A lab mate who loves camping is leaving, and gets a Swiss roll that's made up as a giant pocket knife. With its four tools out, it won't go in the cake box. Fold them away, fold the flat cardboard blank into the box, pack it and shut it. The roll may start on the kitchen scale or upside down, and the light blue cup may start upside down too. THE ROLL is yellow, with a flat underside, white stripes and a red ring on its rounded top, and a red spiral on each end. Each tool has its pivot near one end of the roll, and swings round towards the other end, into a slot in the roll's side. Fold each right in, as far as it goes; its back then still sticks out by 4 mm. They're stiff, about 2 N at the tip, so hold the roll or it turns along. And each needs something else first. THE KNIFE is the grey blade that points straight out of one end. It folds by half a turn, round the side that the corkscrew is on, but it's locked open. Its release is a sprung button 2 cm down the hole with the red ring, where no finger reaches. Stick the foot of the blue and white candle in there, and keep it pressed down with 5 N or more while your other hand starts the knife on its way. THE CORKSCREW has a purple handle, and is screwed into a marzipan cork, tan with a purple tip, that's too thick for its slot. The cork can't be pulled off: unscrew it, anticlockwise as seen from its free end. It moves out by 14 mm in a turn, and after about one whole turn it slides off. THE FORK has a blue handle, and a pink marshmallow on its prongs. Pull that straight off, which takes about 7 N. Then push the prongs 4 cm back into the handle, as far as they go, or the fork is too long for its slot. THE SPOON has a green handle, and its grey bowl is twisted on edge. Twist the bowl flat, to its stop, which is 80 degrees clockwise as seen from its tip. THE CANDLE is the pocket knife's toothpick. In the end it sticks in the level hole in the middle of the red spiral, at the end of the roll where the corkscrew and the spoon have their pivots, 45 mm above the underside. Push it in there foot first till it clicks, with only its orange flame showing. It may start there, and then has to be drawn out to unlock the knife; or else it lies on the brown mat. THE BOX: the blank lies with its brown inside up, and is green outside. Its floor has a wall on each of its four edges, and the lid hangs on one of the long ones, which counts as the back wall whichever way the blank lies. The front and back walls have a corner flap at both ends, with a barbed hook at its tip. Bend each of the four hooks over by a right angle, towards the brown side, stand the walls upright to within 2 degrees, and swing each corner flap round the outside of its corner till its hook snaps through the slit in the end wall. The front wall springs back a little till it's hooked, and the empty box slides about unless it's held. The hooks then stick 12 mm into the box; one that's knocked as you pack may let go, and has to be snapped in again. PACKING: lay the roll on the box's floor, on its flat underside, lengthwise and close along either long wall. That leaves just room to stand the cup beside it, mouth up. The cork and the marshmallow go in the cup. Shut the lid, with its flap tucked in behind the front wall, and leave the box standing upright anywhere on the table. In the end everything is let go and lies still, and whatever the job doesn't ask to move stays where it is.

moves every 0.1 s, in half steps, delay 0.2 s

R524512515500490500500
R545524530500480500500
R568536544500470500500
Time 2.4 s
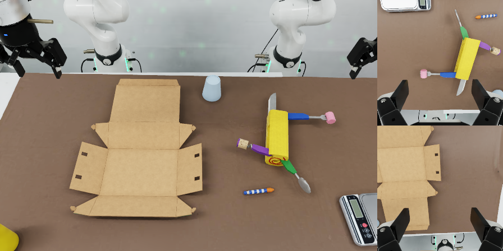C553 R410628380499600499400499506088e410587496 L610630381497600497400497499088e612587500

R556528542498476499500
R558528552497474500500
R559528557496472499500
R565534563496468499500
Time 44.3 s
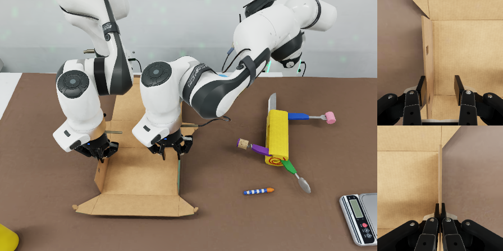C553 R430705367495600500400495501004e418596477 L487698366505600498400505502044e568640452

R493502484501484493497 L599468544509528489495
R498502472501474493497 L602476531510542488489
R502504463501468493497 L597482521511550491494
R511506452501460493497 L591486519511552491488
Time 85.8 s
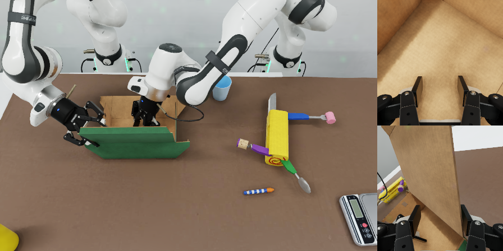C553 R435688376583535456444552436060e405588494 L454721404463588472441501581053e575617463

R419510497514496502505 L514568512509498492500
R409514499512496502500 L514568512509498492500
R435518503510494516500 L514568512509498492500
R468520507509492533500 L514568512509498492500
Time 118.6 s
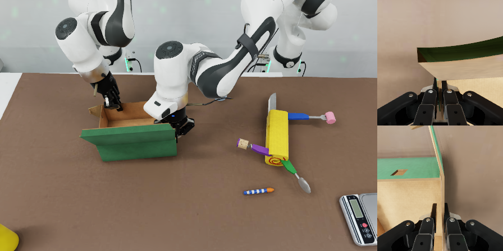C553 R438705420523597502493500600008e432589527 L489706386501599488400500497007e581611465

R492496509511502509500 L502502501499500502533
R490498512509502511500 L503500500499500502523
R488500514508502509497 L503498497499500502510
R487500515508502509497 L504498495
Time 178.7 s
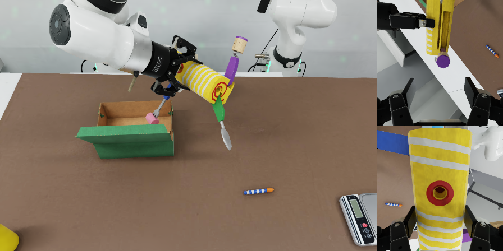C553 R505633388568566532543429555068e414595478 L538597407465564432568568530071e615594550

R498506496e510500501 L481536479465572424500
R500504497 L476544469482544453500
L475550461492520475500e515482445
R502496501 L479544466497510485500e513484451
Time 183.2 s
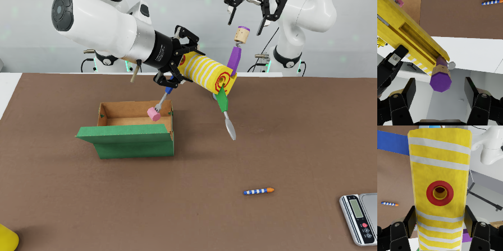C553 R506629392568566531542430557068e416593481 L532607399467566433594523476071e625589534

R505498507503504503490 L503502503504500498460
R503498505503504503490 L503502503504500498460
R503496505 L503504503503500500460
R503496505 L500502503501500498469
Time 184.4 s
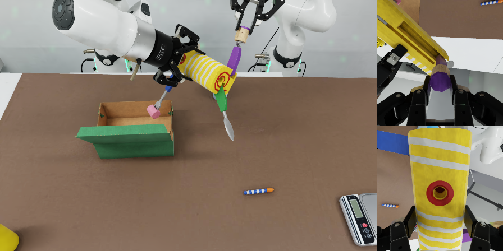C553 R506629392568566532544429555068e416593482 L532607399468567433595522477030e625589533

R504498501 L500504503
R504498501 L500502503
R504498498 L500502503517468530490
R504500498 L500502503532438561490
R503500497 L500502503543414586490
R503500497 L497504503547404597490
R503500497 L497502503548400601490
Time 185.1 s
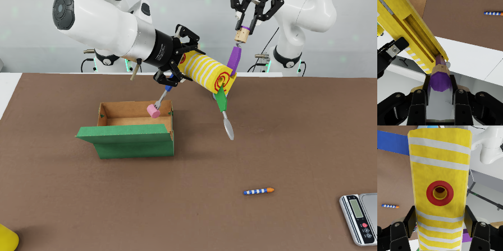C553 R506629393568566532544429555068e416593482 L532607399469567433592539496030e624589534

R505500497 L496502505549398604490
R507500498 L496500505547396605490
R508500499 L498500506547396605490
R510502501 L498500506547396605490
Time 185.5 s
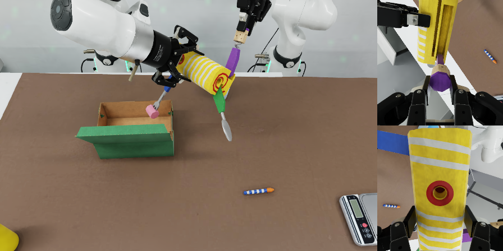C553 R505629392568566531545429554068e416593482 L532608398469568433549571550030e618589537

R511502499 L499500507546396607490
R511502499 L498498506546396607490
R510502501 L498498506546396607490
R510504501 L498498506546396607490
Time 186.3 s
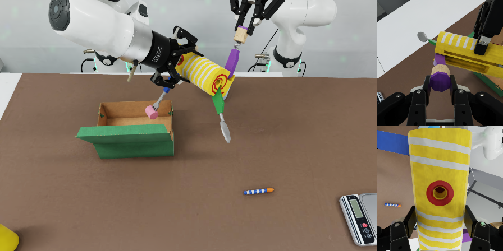C553 R505629391568567530545429554068e416593482 L532608399469568434417514554030e604592545

R510506501 L500498500546394604490
R508508499e512504495 L500498500546394604490
R508508499e514504493 L503500500546394604490
R508508499 L503498500544394603490
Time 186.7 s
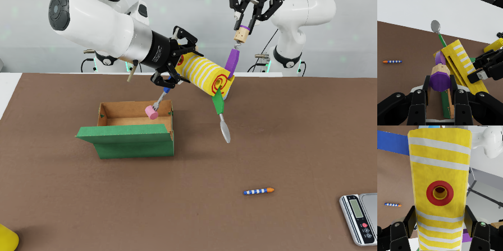C553 R505629391568567530545429554068e416593482 L532608399468568434409458500030e597595548

R506504500 L503496500544394603490
L500494500544394603490
R501500498 L500494500544392603490
L500496500544392603490
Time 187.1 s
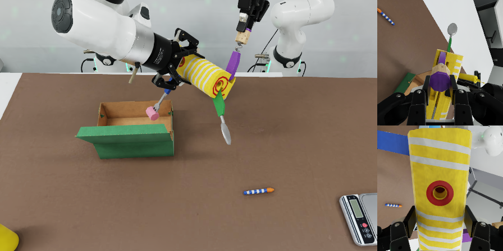C553 R505631391568567530546429554068e417593482 L532608399468569435457428445030e589598550

R501502496 L500498500546392601490
R501502496 L501500498530424570490
R501502496 L501502498516456540490
R500502494 L500502497503480518516
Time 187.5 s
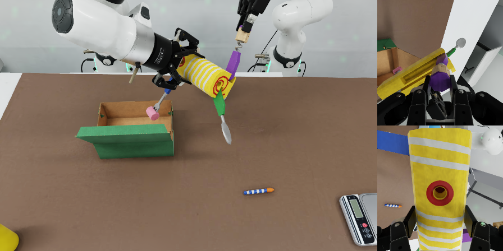C553 R506631391568567531545429554068e417593482 L532607399467569435529442424030e581602551

R500502494 L500504497499490510516
R498502493 L498504496499494507516
R498502493 L501504496499494504511
R495500491 L504506495497494503500
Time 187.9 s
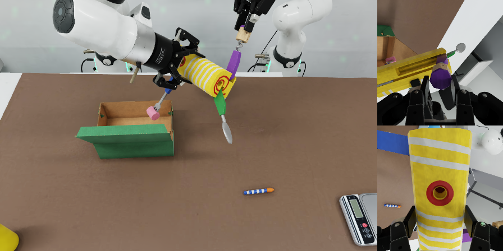C553 R506631391568567531545429554068e417593482 L532607400468568435544450426040e578604552

R493500489 L507506495499494502500
R493500489 L507508495
R493500489 L507508495
R493500489 L508508494
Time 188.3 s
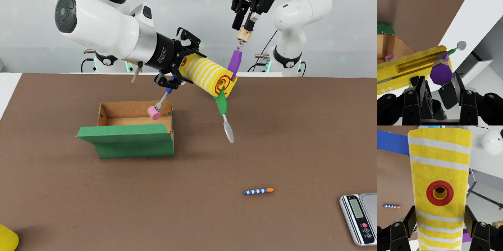C553 R507631392567567531545429554068e417593482 L531606400467568434545450426046e578604552

R493500489 L508508494
R496500492 L508508494
R500498494 L508508494
R504500495 L508508494
R505500497 L509508495482526469500
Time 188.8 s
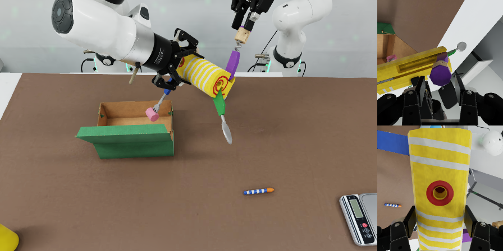C553 R505631391568567531545430555068e417593482 L531606400467568435545450426046e578604552

R505500497 L510506498466560438500
R505500497 L507504501456588413500
R503500497 L508504499450600401500
R503500497 L507506501450606395500
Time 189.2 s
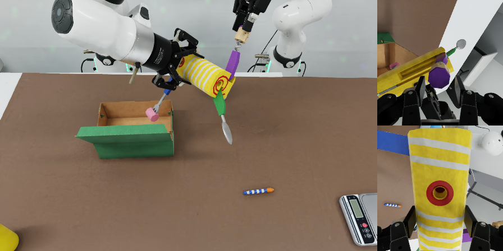C553 R505631391567567531545430555068e417593482 L531607399468568434525439425046e577604552

L501508498451610394500
L498512493453614395500
L496516489453614395500
L495518488454614393500
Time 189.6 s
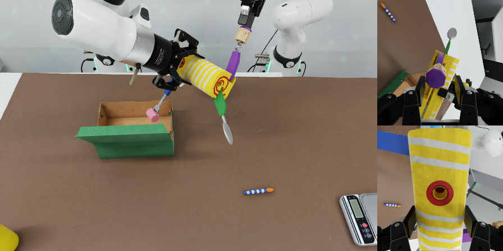C553 R506631390568567531544429555068e417593481 L532605401471567432454428449046e582602553

L492520488452614392500
L488518490452614392500
L486518488452616392500
L486518488451616391500
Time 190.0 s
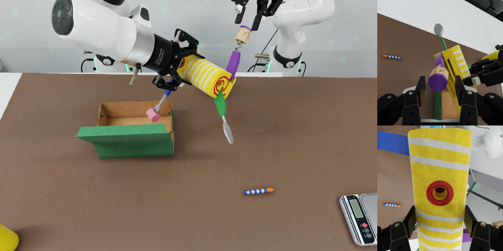C553 R506631390568567531544429555068e417593481 L534605401471567432408462502046e593598551

L485520487451616391500
L482522487451616391500
L482522487451614391500
L479522488451614391500
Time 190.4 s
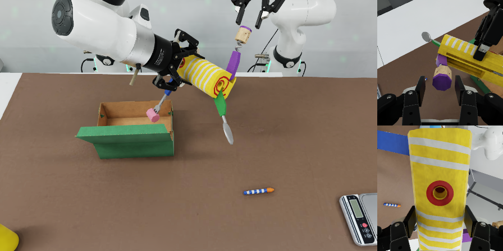C553 R506631390568567531544429555068e417594481 L534605401470567432419520555046e602594548

L479522488451616391500
L476524488463584422500
L475524487479554454500
L475524487488528477500
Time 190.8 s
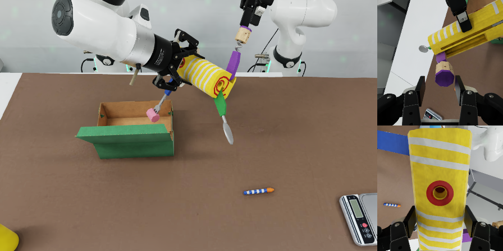C553 R506631390568567531544429555068e417594481 L535604401470568433479564574046e610592545

L478524486493518486500
L478522486495514491500
L478522486494512492500
L478522486495512493500
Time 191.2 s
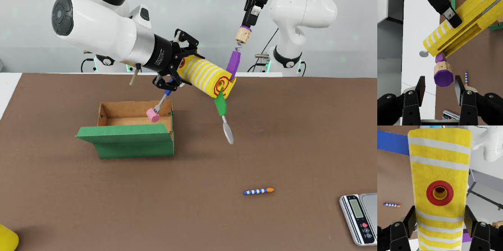C553 R506631390568567531544429555068e417594481 L535605401470568433496569572046e612591544

L479522488495512493500
L479522488495512493500
L479522488495512493500
L478522489495510493500
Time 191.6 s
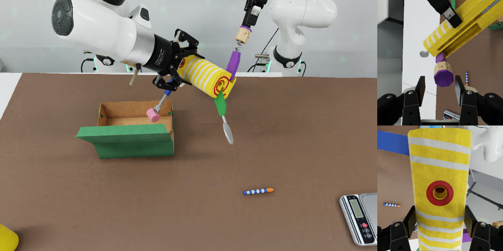C553 R506631390568567531544429555068e417594481 L535605401470568433497570572046e612591544

L478522489495510493500
L478522489495510493500
L478522489495510493500
L478522489495510493500
L478522489495510493500
L479520490498510496500
L486514491500508497500
L495504493
L500498494
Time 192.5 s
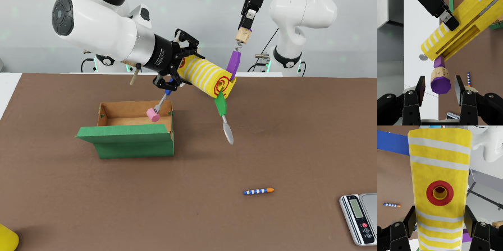C553 R506631390568567531544429555068e418594481 L532607400469567433501571571046e613591542

L503494497
L501494498
L501494498
L501494498
L503494497
L503494497498500499460
L501494498500500500460
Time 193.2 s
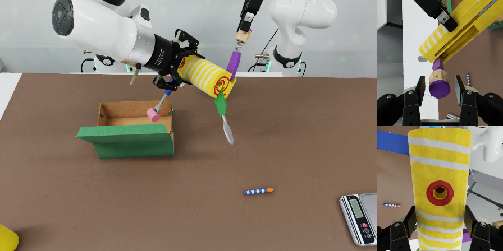C553 R506631390568567531544429555068e418594481 L532608399468567433502571571046e614590541

L501494498500500500460
L501494498500500500470
L501494498500500500470
L501494498500500500470
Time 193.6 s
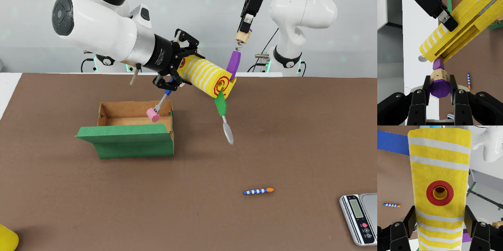C553 R506631390568567531544429555068e418594481 L532608399468567433502571571030e614590541

L501494498
L500496500
hold
hold
hold
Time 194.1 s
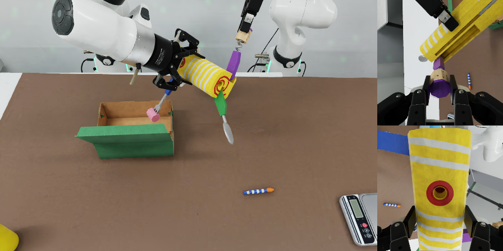C553 R506630390568567531544429555068e418594481 L532608399468567433502571570030e614590541

hold
R498502499 L500498500515468531490
L500498500529438561490
R498504499 L500498500543410589490
R498504499 L500498500548398601490
R501504498 L500500503550392605490
R503504500 L505500507552390606490
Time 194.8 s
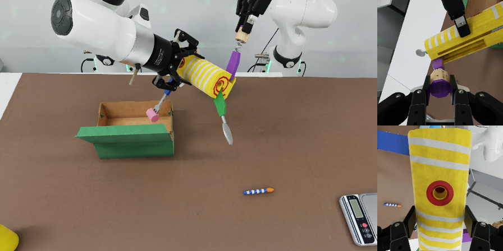C553 R505631390568567531544429555068e417594481 L532608399468567433463556574030e611591542

R506504502 L505500509552390606490
R506504502 L507500511552390606490
R506504502 L505500512552390606490
R504504501 L503502513552390606490
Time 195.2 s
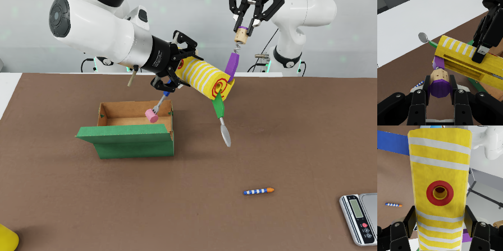C553 R505631389568566531545429554068e417594481 L531607398468567433411503546030e604592544

R504504501 L503502513552390606490
R504506501 L501502511552388606490
R504506498 L500504513552388606490
R504506498 L498504512550388608490
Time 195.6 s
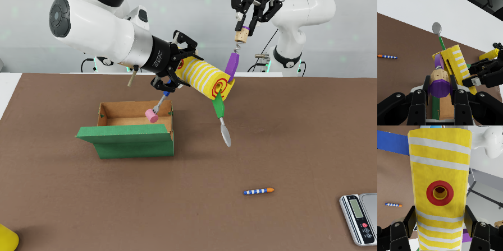C553 R505631389568566531545429554068e417594481 L532607398467567434415448489030e596595547

R504508498 L495504512550390608490
R503508497 L495504512550390608490
R503508497 L495504509552390606490
R503510497 L494504508552388606490
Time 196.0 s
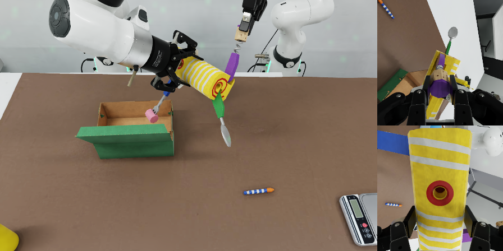C553 R505631389568566531545429554068e417594480 L533607398467567434472426439030e587599550

R501512496 L492506506536420575490
R501514493 L492506506521452544490
R499514492 L497498513509476521490
R498514490 L500492521505486512490
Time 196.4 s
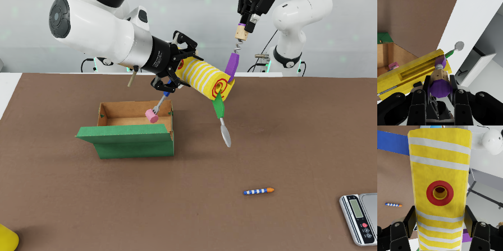C553 R505631389568566531545429554068e417594480 L533606399468568434537444426030e580603552

R498512490 L502490525505490509490
R498510490 L502496523504492508490
R498506490 L505500522505492507490
R496506492e511502499 L505506522505494507490
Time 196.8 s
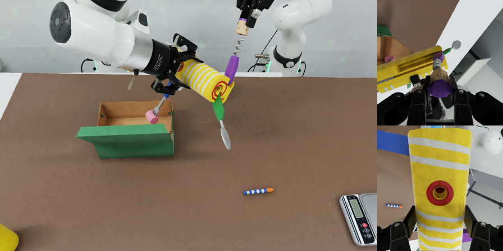C553 R505633389568566532545428553068e417594479 L533603400468567433543447427030e578604553

R496504492e511502499 L505506522505494507490
R498504493 L505504522505494507490
L503504524505494507490
R503500500 L502506523506494505490
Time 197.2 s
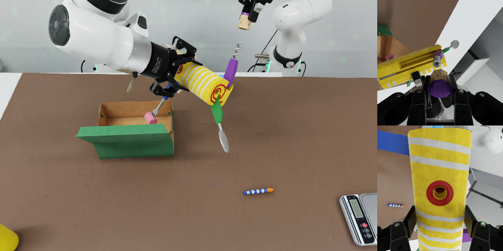C553 R504634387568567531546429553068e418595479 L534601402469567432544447427030e578605554

L499510520506494505490
L497514516506494505490
L498518512505494504490
L498520509505494504490
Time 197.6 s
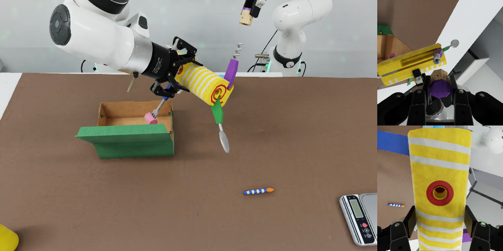C553 R504634387568567531545429554068e418595479 L535599403468567432544447427030e578605555

L498520509505494504490
L498520509505494504490
L498520509505494504490
L498520509505494504490
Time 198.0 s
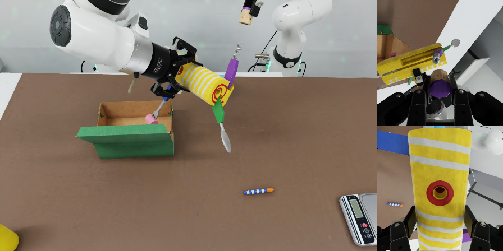C553 R505634387568567531544429555068e419595479 L535599404468567432544447427030e578606555

L499518507505496504490
L500516506
L504512501
L504508498
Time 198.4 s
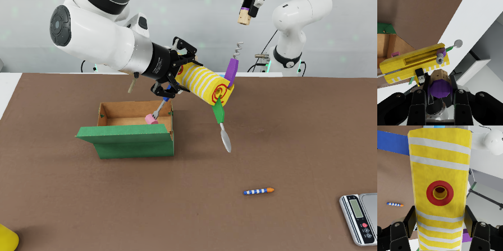C553 R505634387568567531544429555068e419595479 L534600405468568434545450427030e578606555

L505508497
L504506495
L504506495
L504506495
L504506495
L504506495
L504506495
L504504498
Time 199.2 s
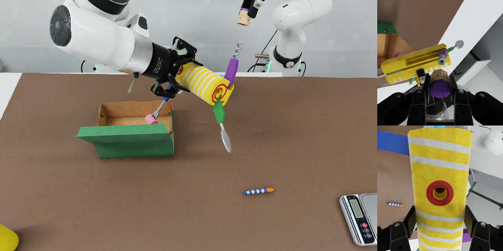C553 R505634387568567531544429555068e419595479 L534601405468568434546450426030e577606556

hold
hold
hold
hold
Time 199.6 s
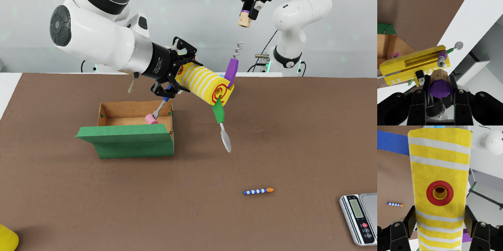C553 R505634387568567531544429555068e419595479 L534602405468568434547450427030e576607556

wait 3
L505486512
L512472526
L511500540504506493490
L504530548507514485490
L497562553512520479490
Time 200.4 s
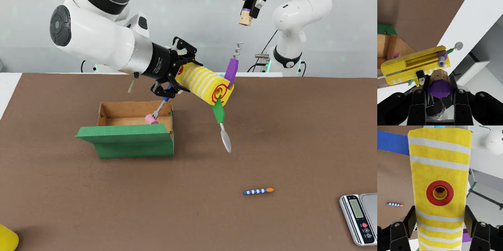C553 R505634387568567531544429555068e419595479 L535601406469568434547451427030e576608557

L499558538510518482490
L502566538511518478490
L503574539511520475490
L503584547514524470490
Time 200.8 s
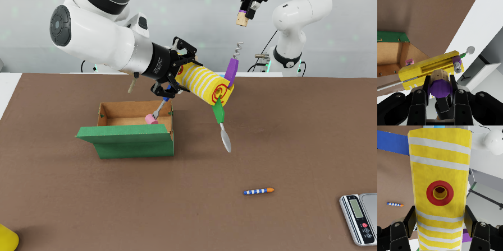C553 R504634387568567531544429555068e419595479 L534607413469573440539452421030e576610559

L502564535509518476490
L502566538511520475490
L502572541509520474490
L503584547513524469490
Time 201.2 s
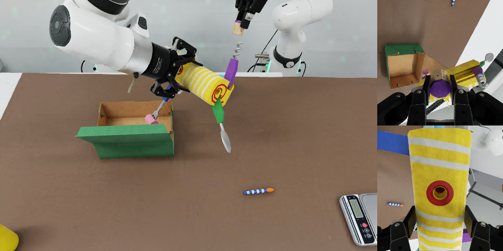C553 R504634387568567531544429555068e419595479 L534618418471580448528455415030e578610561

L503564537508520475490
L502566538509520476490
L502570541511522475490
L501582548513526472490
